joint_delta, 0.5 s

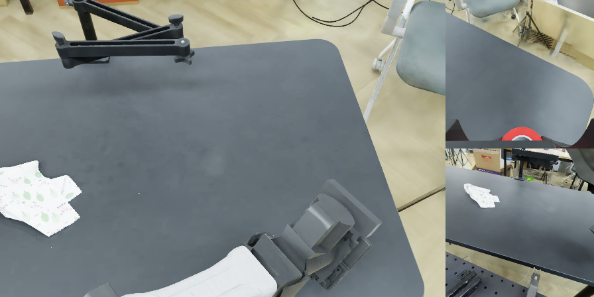R joints -52 125 91 -8 -1 -1, 346 -441 67, 47 -58 -66, -78 -63 0, 48. Camera 55 -266 804, 57 0 -82, -1 -100 0

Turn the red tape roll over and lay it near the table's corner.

R458647440980502506456
